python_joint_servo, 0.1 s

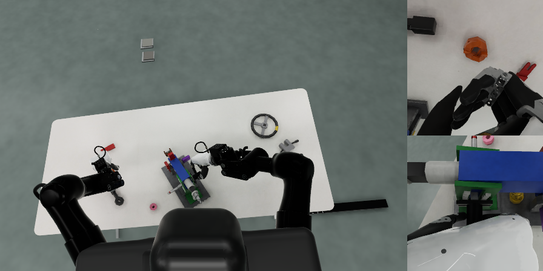R joints 86 -14 -20 80 -47 12 -13, 350 -5 103, -50 41 -77, 84 45 -30, 21, tips -36 124 220, -31 162 204, -40 120 159, -60 125 150, -80 130 142. L joints -93 30 57 -87 20 32 34, 444 359 62, 24 -27 -93, 75 66 1, 44, tips 36 114 225, 30 174 207, 41 123 159, 61 128 151, 82 135 145. Camera 22 -29 1224, 41 -1 -91, -6 -100 -2
right.servo_j([1.504, -0.244, -0.341, 1.405, -0.821, 0.212, -0.230])
right.gripper.move(0.021)
right.move_thumb(-0.036, 0.124, 0.220)
right.move_index(-0.031, 0.162, 0.204)
right.move_middle(-0.040, 0.120, 0.159)
right.move_ring(-0.060, 0.125, 0.150)
right.move_little(-0.080, 0.130, 0.142)
left.servo_j([-1.622, 0.523, 0.994, -1.511, 0.356, 0.561, 0.591])
left.gripper.move(0.044)
left.move_thumb(0.036, 0.114, 0.225)
left.move_index(0.030, 0.174, 0.207)
left.move_middle(0.041, 0.123, 0.159)
left.move_ring(0.061, 0.128, 0.151)
left.move_little(0.082, 0.135, 0.145)

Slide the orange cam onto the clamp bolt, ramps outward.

right.gripper.move(0.000)
left.servo_j([-1.604, 0.515, 1.019, -1.510, 0.254, 0.602, 0.646])
left.gripper.move(0.046)
left.move_thumb(0.036, 0.115, 0.225)
